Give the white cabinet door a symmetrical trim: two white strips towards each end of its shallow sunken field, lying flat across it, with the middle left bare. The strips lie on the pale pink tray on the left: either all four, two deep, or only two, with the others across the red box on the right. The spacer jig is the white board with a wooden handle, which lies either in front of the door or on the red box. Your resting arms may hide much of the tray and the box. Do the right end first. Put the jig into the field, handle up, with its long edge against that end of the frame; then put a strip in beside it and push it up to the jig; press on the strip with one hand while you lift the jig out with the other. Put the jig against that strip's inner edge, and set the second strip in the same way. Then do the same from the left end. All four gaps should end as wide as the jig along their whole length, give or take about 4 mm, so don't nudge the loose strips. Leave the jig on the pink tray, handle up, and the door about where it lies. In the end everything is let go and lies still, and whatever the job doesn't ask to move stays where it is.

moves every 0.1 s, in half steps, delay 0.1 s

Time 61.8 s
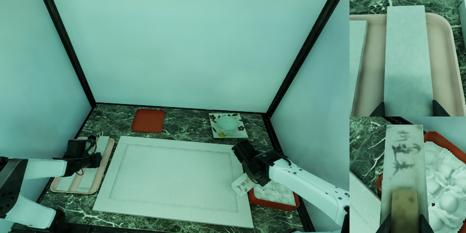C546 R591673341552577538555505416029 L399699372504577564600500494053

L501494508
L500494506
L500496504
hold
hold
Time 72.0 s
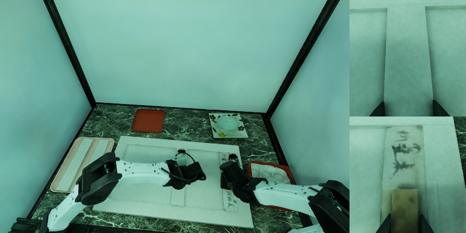C546 R563697347508577564599500488029 L506699353507579561599500489053

hold
R500500500500500500528 L502498500500500498514
R500500500500500500528 L502498500500500498512
R500500500500500500522 L500498500500500500509
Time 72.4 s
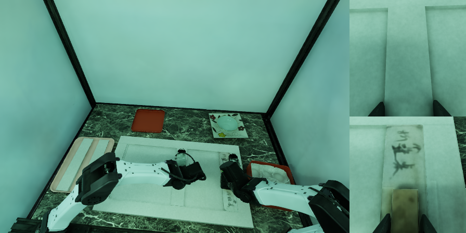C546 R563697347508577564599500488045 L506699353507579561599500489060

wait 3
L500490500500500498500
R502498498 L502484500
R502498496 L506466500502500494500
R502498496 L508452501501500490500
R502498496 L508432501501500490500
R502498496 L508412501501500490500
R502498496 L506402502503510488515
R502498496 L506398506507518485515
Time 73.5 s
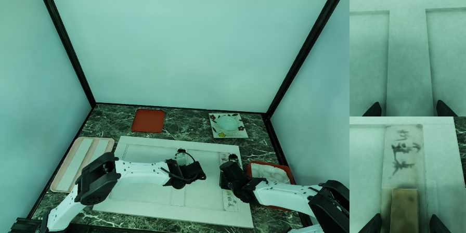C546 R563698347508577563599499488056 L506697353507579561599500489068

R500496498 L500416504509532483509
R500494498 L496444504509544483500
R500494500 L500466504509552483500
L509470511508556479500
